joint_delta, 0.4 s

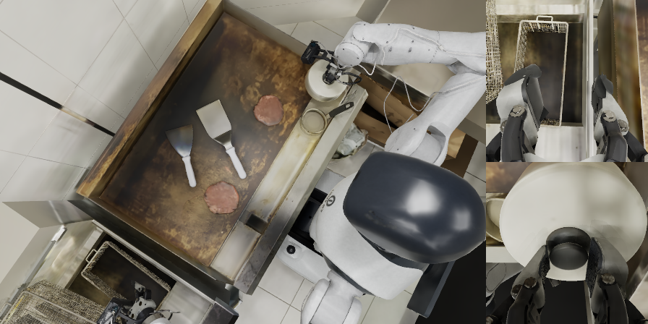R joints -67 19 72 -118 18 23 76, 297 -422 141, 5 0 -100, 0 -100 0, 38. L joints 100 -15 -117 -96 12 -1 -49, 491 543 211, 77 0 -64, 0 -100 0, 48. Camera 339 127 1209, 6 -11 -99, -86 -52 1

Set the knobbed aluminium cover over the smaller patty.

R288490721512510561498462 L500500500500500500500501
